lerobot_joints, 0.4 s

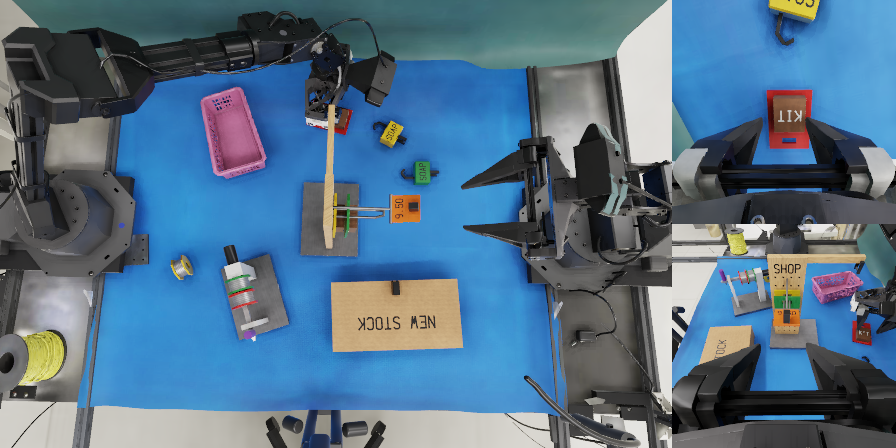R joints 2 -58 62 2 18 -2, -3 -201 255, -1 91 -41, 100 2 0, 50. L joints 30 36 -15 -8 56 47, 243 -13 42, -3 -18 -98, -97 25 -1, 48. Camera -132 -15 771, 19 0 -98, 2 -100 1
{"right_j1.pos": 1.8, "right_j2.pos": -58.4, "right_j3.pos": 62.4, "right_j4.pos": 1.9, "right_j5.pos": 18.1, "right_j6.pos": -1.7, "right_grip.pos": 77, "left_j1.pos": 29.7, "left_j2.pos": 35.8, "left_j3.pos": -14.5, "left_j4.pos": -8.0, "left_j5.pos": 56.1, "left_j6.pos": 47.2, "left_grip.pos": 74}

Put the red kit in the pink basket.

{"right_j1.pos": 1.3, "right_j2.pos": -56.2, "right_j3.pos": 62.2, "right_j4.pos": 3.6, "right_j5.pos": 17.9, "right_j6.pos": -3.4, "right_grip.pos": 77, "left_j1.pos": 29.3, "left_j2.pos": 38.0, "left_j3.pos": -13.8, "left_j4.pos": -8.3, "left_j5.pos": 54.9, "left_j6.pos": 47.3, "left_grip.pos": 73}
